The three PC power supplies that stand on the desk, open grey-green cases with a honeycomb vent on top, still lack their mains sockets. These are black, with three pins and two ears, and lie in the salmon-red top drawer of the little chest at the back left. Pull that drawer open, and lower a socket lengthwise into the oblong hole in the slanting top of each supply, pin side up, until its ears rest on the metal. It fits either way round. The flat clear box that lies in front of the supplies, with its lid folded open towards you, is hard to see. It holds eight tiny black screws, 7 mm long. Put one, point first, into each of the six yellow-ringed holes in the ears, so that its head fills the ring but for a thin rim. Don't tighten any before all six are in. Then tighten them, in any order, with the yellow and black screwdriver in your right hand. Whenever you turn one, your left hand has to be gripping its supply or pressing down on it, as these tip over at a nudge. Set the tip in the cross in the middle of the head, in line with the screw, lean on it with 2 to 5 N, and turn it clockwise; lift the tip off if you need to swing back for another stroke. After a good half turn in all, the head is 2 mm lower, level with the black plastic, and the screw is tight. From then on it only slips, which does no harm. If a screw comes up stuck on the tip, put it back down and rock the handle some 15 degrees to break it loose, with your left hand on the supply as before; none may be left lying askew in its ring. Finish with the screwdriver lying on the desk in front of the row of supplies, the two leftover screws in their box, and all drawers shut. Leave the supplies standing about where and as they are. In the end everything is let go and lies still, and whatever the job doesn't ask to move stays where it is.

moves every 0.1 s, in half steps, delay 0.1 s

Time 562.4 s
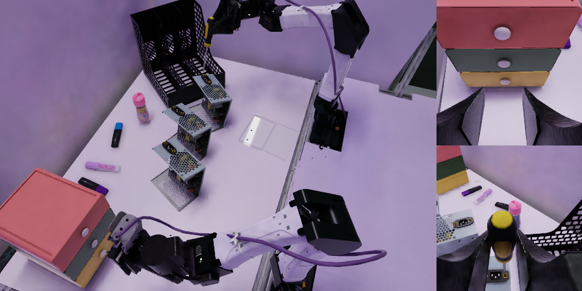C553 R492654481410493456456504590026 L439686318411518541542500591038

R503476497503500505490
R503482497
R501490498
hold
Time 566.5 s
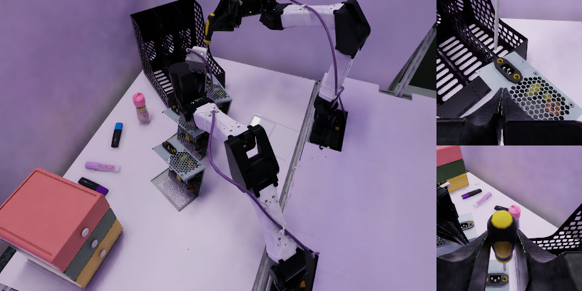C553 R493651480411492456456502590026 L488683460524516596597505475000

L518544514483508492500
L515546502486506493500
L511538501488504495500
L509526502493504498500
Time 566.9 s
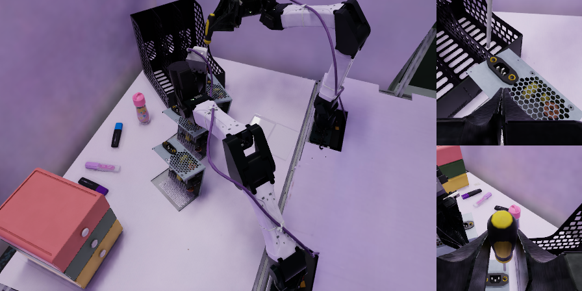C553 R493651480411492456456502590026 L489687462526520595596501474000

L509522504495504497500
L509516504496504499500
L509516504496504499500
L509516504496504499500
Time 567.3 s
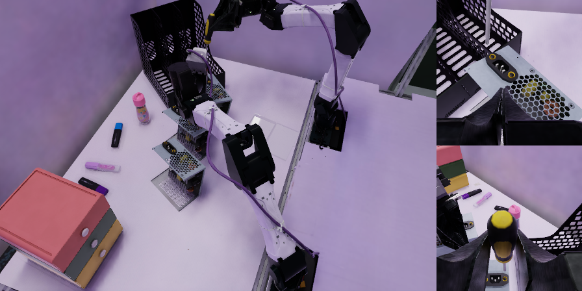C553 R493651480411492456456502590026 L489688462526521594596500474000

L509514504
L509512504
L507506502
L504498501
